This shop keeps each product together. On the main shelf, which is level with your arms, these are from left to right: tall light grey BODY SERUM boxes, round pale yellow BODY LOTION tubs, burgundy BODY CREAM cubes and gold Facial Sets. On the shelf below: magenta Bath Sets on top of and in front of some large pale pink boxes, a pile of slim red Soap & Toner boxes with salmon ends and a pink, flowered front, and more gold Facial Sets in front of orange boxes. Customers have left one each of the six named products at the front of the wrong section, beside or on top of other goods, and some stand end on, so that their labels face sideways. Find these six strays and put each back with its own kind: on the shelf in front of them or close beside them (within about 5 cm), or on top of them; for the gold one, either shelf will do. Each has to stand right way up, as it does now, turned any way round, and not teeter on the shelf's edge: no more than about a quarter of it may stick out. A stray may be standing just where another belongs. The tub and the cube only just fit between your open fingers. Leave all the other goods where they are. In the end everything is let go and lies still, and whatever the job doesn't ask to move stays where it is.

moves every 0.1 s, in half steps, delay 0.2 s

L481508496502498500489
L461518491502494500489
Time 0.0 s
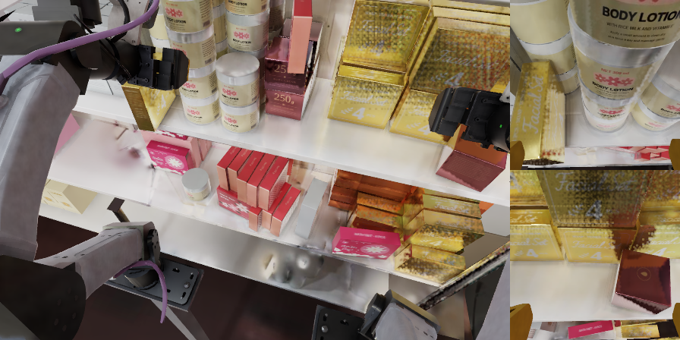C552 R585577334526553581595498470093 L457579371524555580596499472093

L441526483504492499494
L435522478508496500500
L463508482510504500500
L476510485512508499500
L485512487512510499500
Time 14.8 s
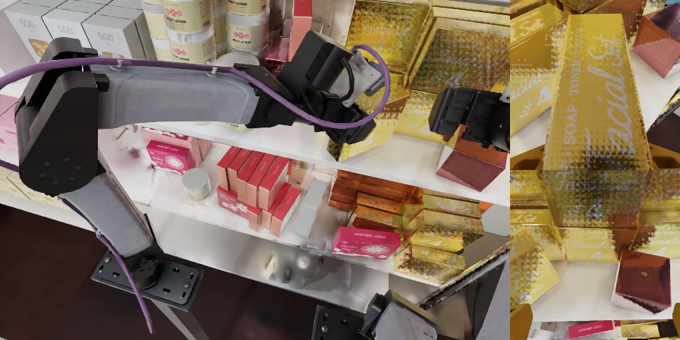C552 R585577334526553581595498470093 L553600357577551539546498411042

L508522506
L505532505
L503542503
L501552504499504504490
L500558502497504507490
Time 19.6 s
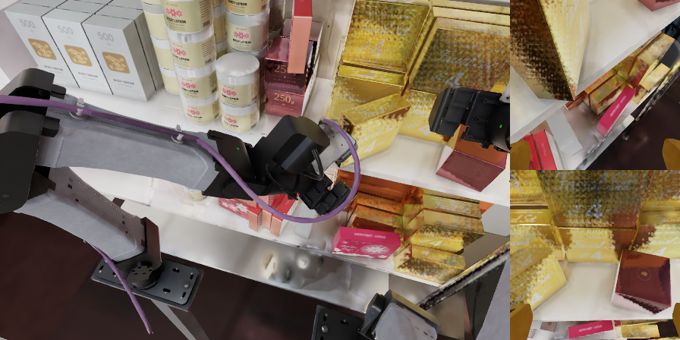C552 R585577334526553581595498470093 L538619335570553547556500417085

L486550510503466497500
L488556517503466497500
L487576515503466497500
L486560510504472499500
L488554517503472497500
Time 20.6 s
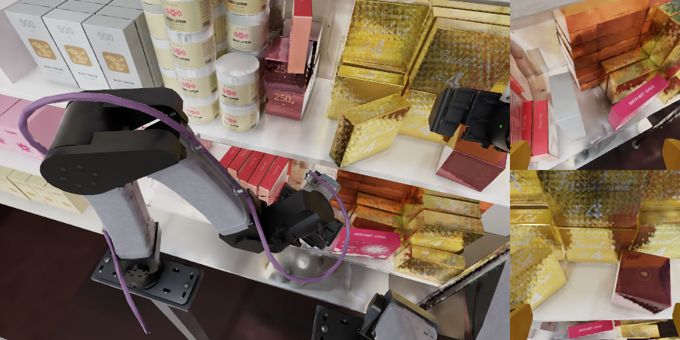C552 R585577334526553581595498470093 L536648335554554564576501435085

L488574526507472496500
L484558520506476499500
L488548528505476495500
L494544536506474492500
L495556540507474494500
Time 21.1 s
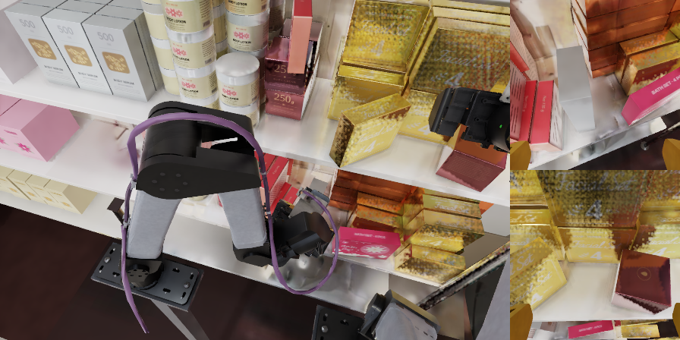C552 R585577334526553581595498470093 L534661338548554569582500443085

L495550538505476497500
L500532541507480496500
L505518540507482494500
L505518538507484496500
L500520533506486501500
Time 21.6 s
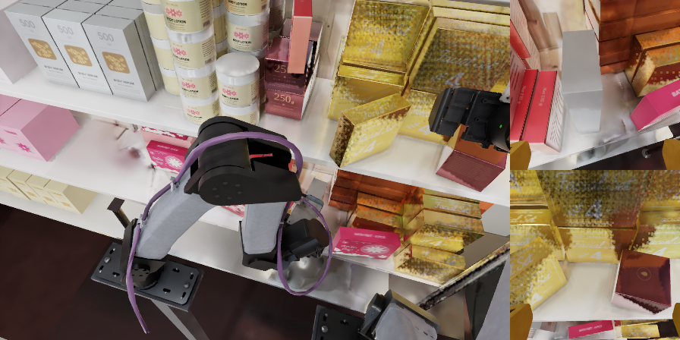C552 R585577334526553581595498470093 L535671343544552573587497450085

L496520528505488505500
L493518524505490505500
L495518524506490507500
L493520522504492507500
L494522520504492507500
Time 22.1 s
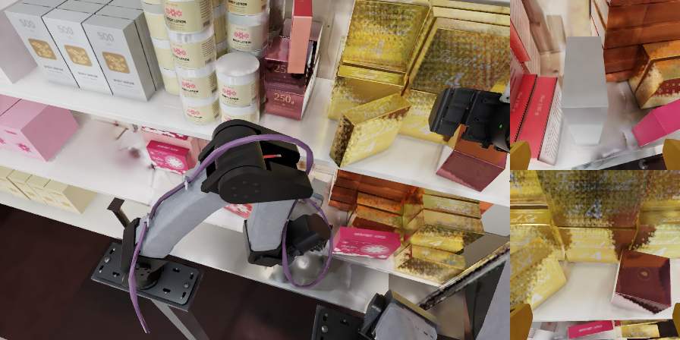C552 R585577334526553581595498470093 L536673347543550575588495453085

L494518516504494509500
L493516512504494509500
L492514508504496509500
L492512508502496510500
L491514506502496510500
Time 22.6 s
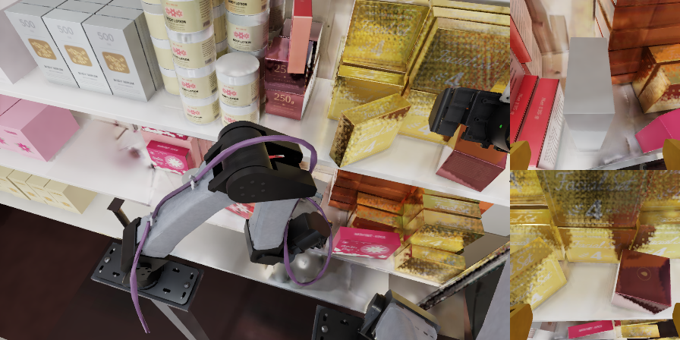C552 R585577334526553581595498470093 L536674349542550576589494454085

L491514506502496510500
L489514505503496512500
L486512503502496510500
L486508503502496510500
L490506502501496506500
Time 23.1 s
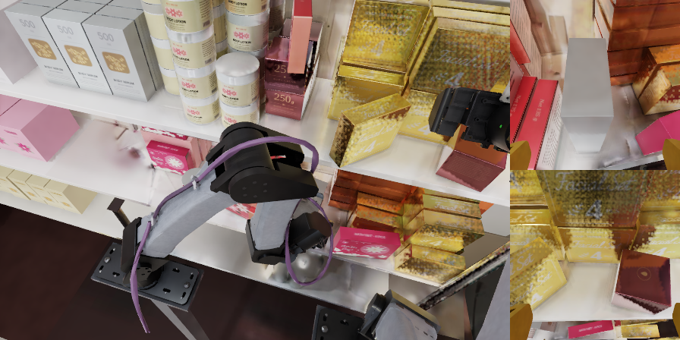C552 R585577334526553581595498470093 L537675349541550576589496455085

L494504501
hold
hold
hold
hold
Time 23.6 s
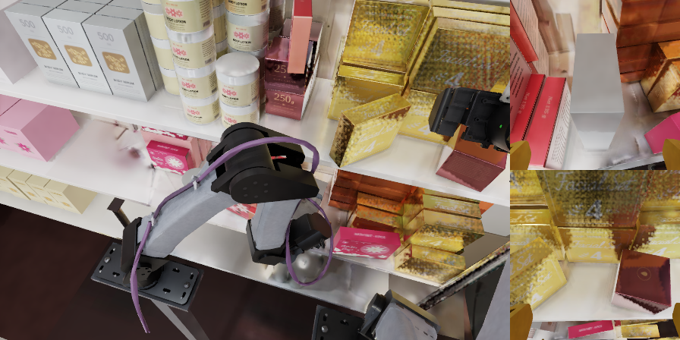C552 R585577334526553581595498470093 L535676350538550578590499456085

hold
L511508514
L521516530500500502500
L530528548
L529530553
L527532545498506500500
L522520524498510500500
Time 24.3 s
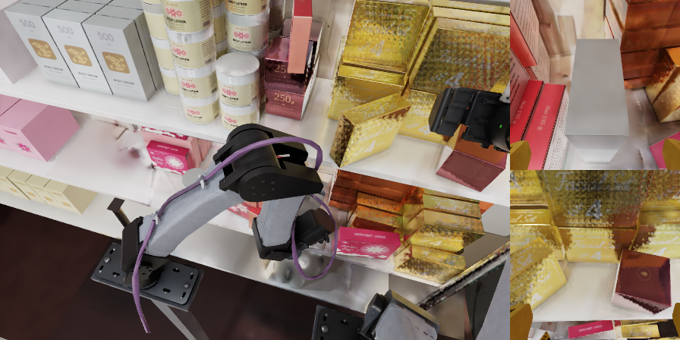C552 R585577334526553581595498470093 L538680357535549580592501460085

L525514517497510497500
L528508516497510495500
L531506519498508492500
L527506518499508494500
L522506513499508494500
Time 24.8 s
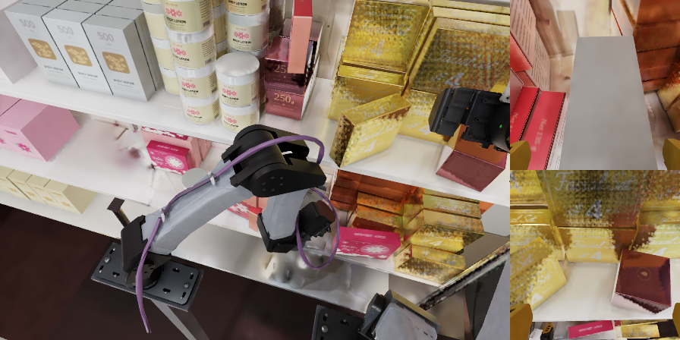C552 R585577334526553581595498470093 L540684363534551579591503460085

L521506509499508494500
L523506511499508494500
L524504513498508492500
L523500511498508492500
L520498506498508492500
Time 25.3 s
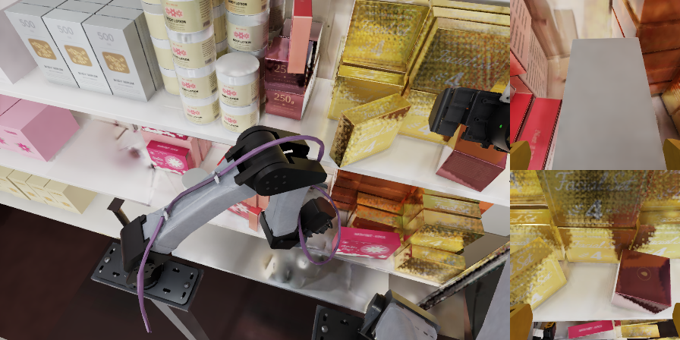C552 R585577334526553581595498470093 L542687365534551579591503459085

L516496500498508492500
L516496498498508492500
L516494498498506492500
L516494498498506492500
L514494499499506494500
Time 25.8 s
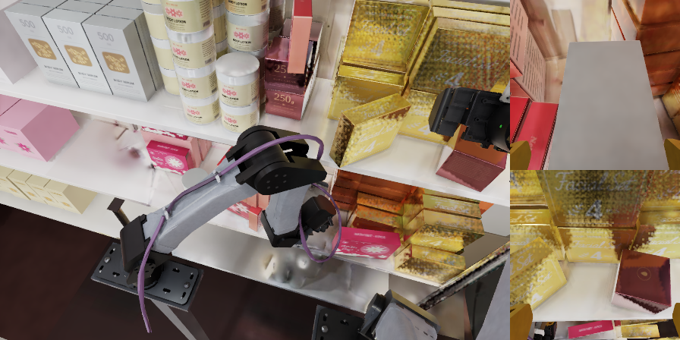C552 R585577334526553581595498470093 L542687366534551579591503458085

L510494500499504494500
L506496501
L502496501
hold
hold
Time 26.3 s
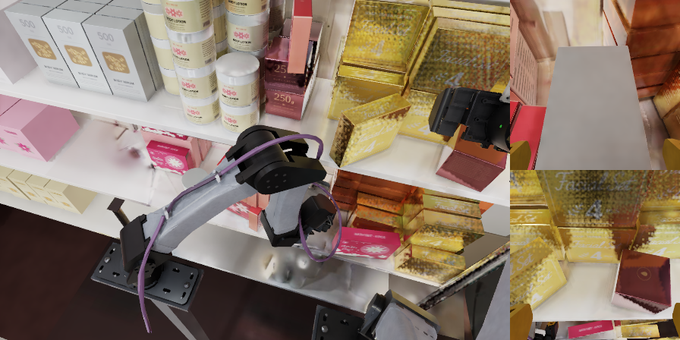C552 R585577334526553581595498470093 L544687366538551577590500456085

hold
L498500500500500500460
L500500500500500500460
L500500500500500500460
L500500498500500500479
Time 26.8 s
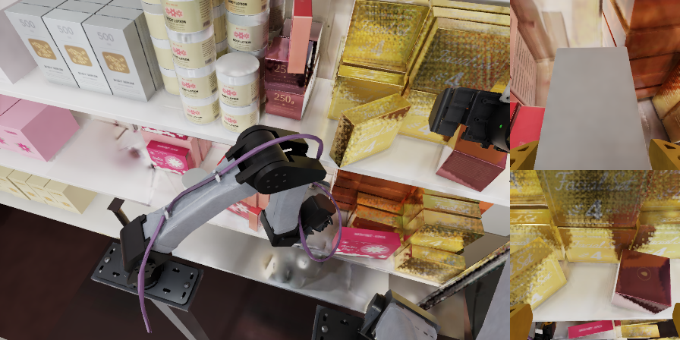C552 R585577334526553581595498470093 L544687366538551577590499456046

L500500498500500500481
L500500498500500500481
L500500498500500500481
L500462498
L500424498
L500426498
L507430504
L522432513510496489490
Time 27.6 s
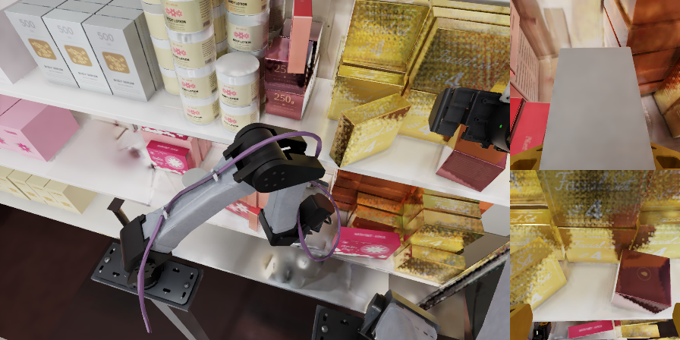C552 R585577334526553581595498470093 L541686364536556575589503455045

L526432516511496485490
L526432516511496485490
L525432519511496485490
L526434516511496485490
L526438516510496483490
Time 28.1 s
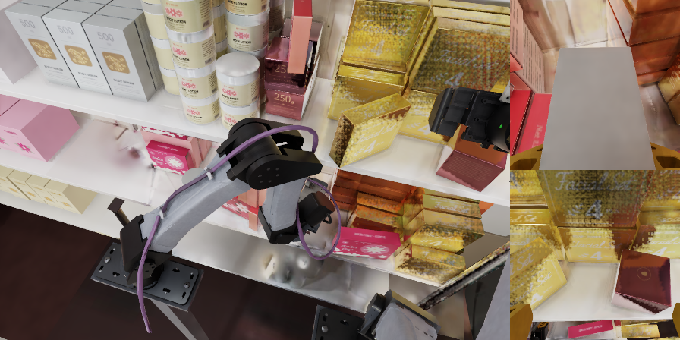C552 R585577334526553581595498470093 L540685364535558574589505455045

L520452514511496485490
L509470512508496490490
L502486510507496494490
L501494506
L503494503
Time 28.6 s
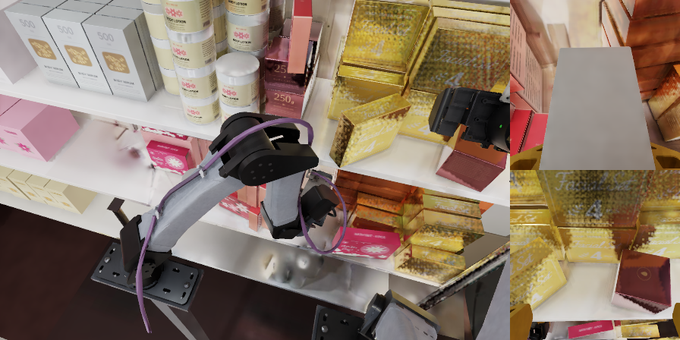C552 R585577334526553581595498470093 L543678366537553576590501456045

L502496501
hold
hold
L500504500
L500506500
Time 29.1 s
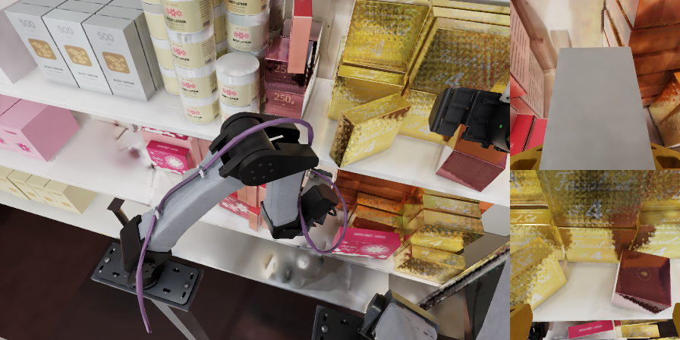C552 R585577334526553581595498470093 L544677366537551578590500457045

L498506499
L491502469
L482500443
L481500445
L483490436497500497490
L485476438498496490490
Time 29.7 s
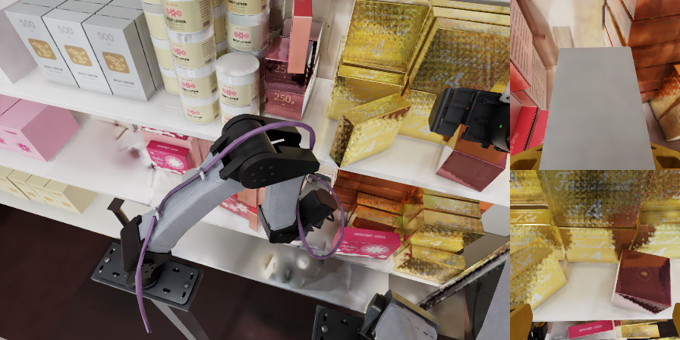C552 R585577334526553581595498470093 L541679360537552577589504455045

L480470441500494490490
L471454429498494492490
L462442419494496493490
L446420420493496497490
L438412428492494500490
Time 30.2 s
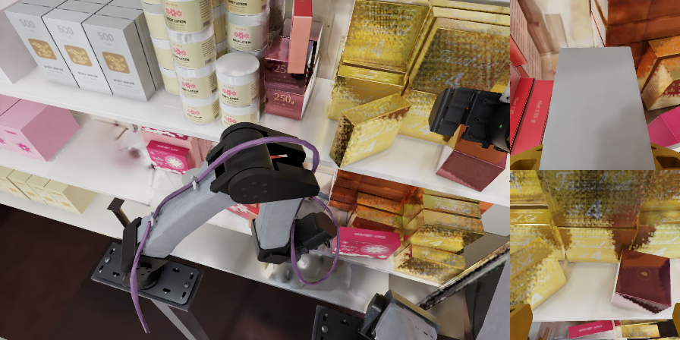C552 R585577334526553581595498470093 L538673345542551575588499452045

L422416449493492506490
L405426463493490514490
L390442479495488524490
L381452485497490530490
L378458496499490531490
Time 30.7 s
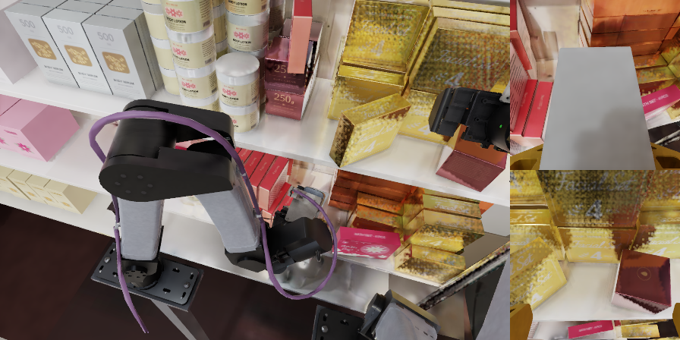C552 R585577334526553581595498470093 L530648333549550572586488451045

L375460503500490533490
L376458513500490533490
L377456519500490533490
L375454526500492533490
L370454531499492537490
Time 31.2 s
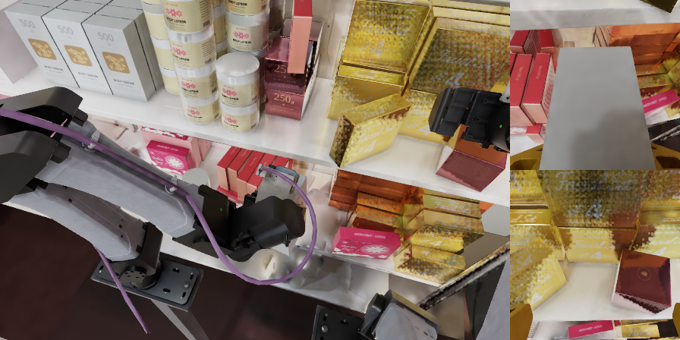C552 R585577334526553581595498470093 L515630332548550572587486453045

L372450531497494538490
L379442527494498536490
L390430522491502533490
L397424518492504529490
L404426512490504527490
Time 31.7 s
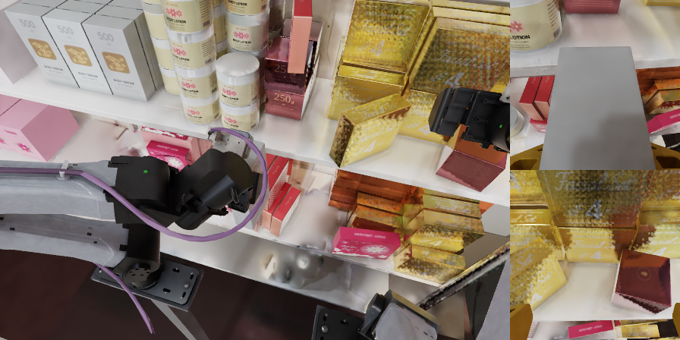C552 R585577334526553581595498470093 L490612342537550578592491462045

L411430507490506525490
L424434500489508521490
L437434494490512517490
L455434490491516513490
L467432491492518508490
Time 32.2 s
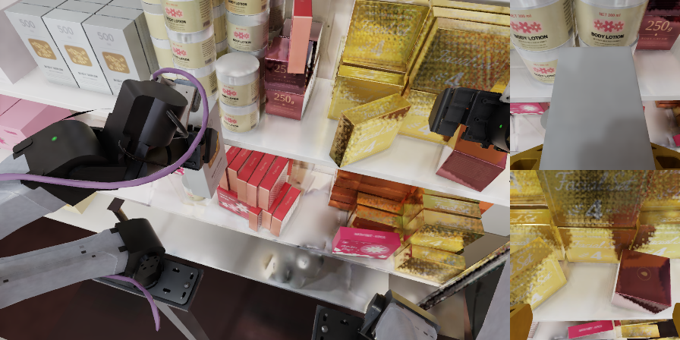C552 R585577334526553581595498470093 L471597348524552582596498473045

L478428493495518503490
L487430497496520501490
L494430501498520499490
L497430503501522496490
L497428507505522495490
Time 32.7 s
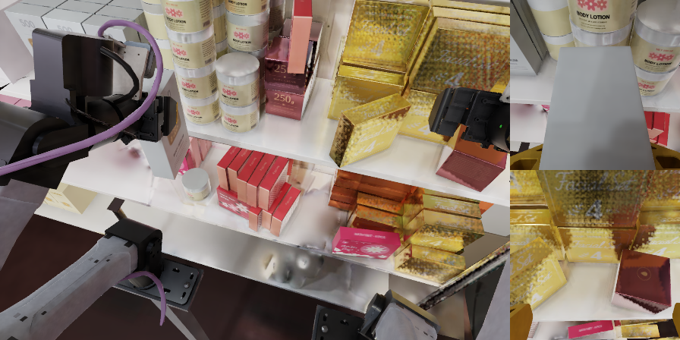C552 R585577334526553581595498470093 L456583350513552585599503484045

L499424513509524494490
L502434533508528492490
L502442551510532491490
L509456553510534489490
L514466567510536489490
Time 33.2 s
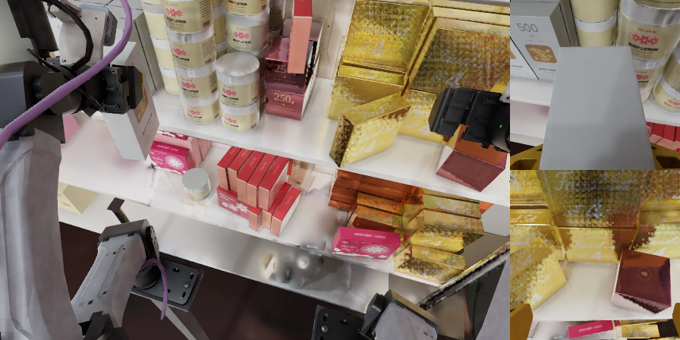C552 R585577334526553581595498470093 L444574353504551586600505493045

L514464577514536490490
L519458570517532492490
L514462575519530491490
L512470577517526492490
L517472578516526490490
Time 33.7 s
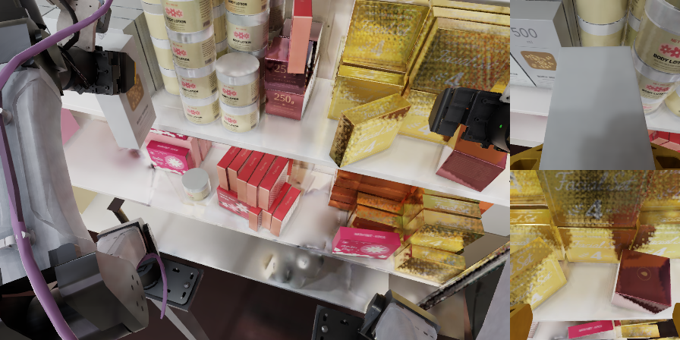C552 R585577334526553581595498470093 L439577365510555583599502487045

L520480577512526489490
L525484570510524489490
L527484563510524489490
L528482557510522489490
L524484556508520490490
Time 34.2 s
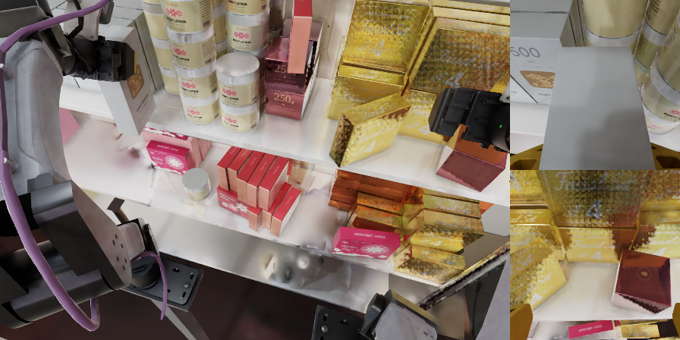C552 R585577334526553581595498470093 L437580377513555582598502483045

L524488556506518490490
L524490558506518490490
L524488558508516490490
L526484558508516490490
L526484558508516490490
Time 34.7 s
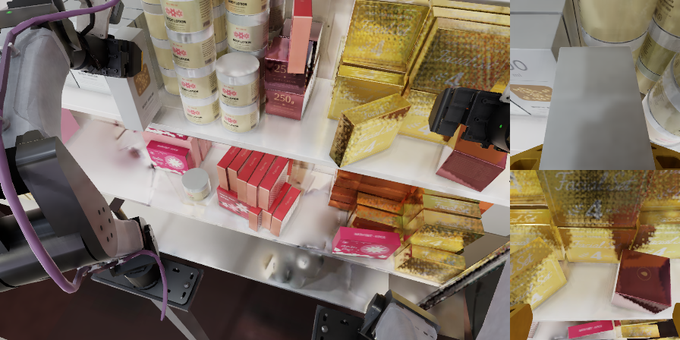C552 R585577334526553581595498470093 L437585385515558580598502480045

L527484553508516490490
L525478543510514489490
L524480531509514487490
L524488523507514488490
L524488521507514488490
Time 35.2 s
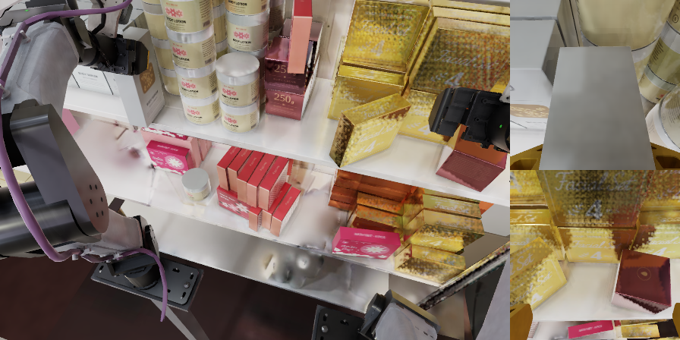C552 R585577334526553581595498470093 L437587391516558580598503479045

L523494519507514488490
L525502519507514488490
L525506519507514488490
L525510517505514488490
L524516515504514489490
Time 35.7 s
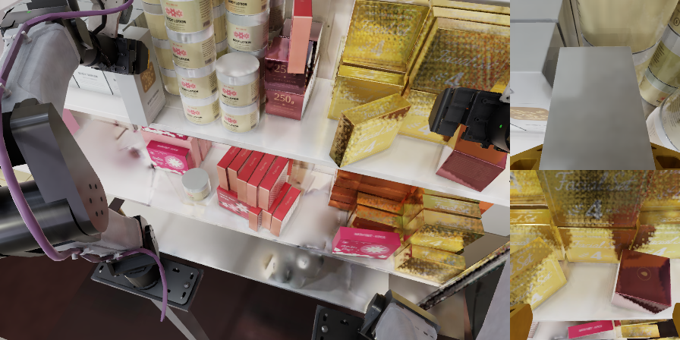C552 R585577334526553581595498470093 L437588392516556581598503479045

L523516511502514489490
L523514509500514490490
L522514507500512490490
L522514507498512490490
L522514507498512490490
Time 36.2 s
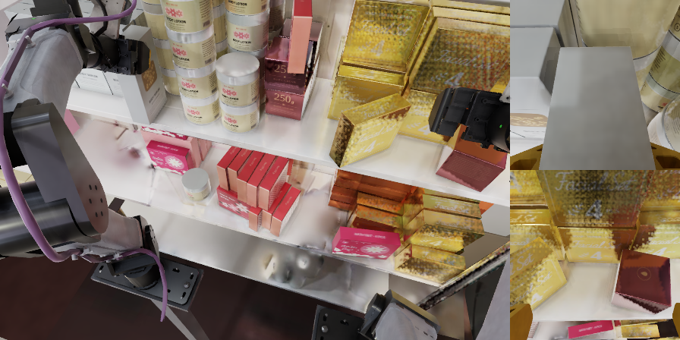C552 R585577334526553581595498470093 L437588393516554582598503479045

L522514505498512490490
L522514505498512490490
L522514505498512490490
L521512503496512491490
L521512501496512491490
